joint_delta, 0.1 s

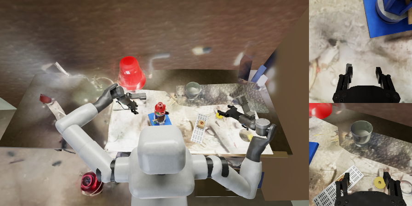R joints -20 44 54 -118 13 57 72, 369 -418 227, 75 35 -57, 42 -91 1, 72. L joints -96 47 108 -89 -44 33 -53, 462 147 84, 6 -38 -92, -99 -10 -2, 52. Camera -124 25 1135, 52 -1 -86, -3 -100 -1

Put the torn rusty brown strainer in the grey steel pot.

L520554479433466497548503
